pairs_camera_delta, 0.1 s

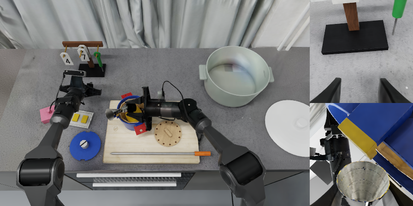R -95 19 817, -94 -2 33, 7 97 25, 42. L -297 -81 947, -1 -39 92, 99 11 5, 36. Camera 870, -1 -48 -87

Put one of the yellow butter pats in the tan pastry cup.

R: position x=+3 y=-4 z=-1 rotation rx=-2.7 ry=-0.7 rz=+1.6 grip=-13 | L: position x=-15 y=+64 z=-18 rotation rx=-20.1 ry=+0.4 rz=+2.8
